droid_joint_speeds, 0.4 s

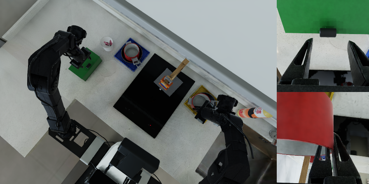R joints 13 121 -107 46 18 104, 441 -175 104, 9 40 -91, -100 1 -9, 5. L joints 24 103 -80 50 -8 -66, 315 445 123, 1 -1 -100, 100 -3 1, 48. Camera 235 47 900, 14 9 -99, 56 -83 0

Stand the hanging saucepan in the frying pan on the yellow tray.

[-0.19, 0.16, -0.29, 0.17, 0.23, 0.06, 1.00, 0.00, 0.00, 0.00, 0.00, 0.00, 0.00, 0.52]
